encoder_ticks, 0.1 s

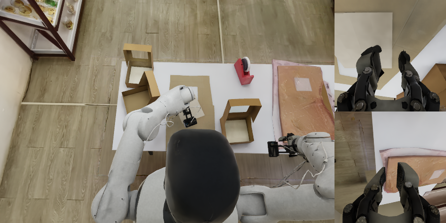R joints -88 67 42 -121 -59 -14 -23, 262 -502 220, 24 2 -97, 97 8 25, 19. L joints -15 -106 56 -49 76 -46 29, 476 -12 54, 1 0 -100, -38 93 0, 29. Camera 56 58 1252, 33 0 -94, 0 -100 0
1051,2810,2525,672,1377,1884,1784,19,1879,847,2690,1491,2918,1520,2376,29

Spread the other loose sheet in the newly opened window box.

1051,2810,2525,672,1377,1884,1784,20,1896,837,2701,1522,2934,1522,2406,28
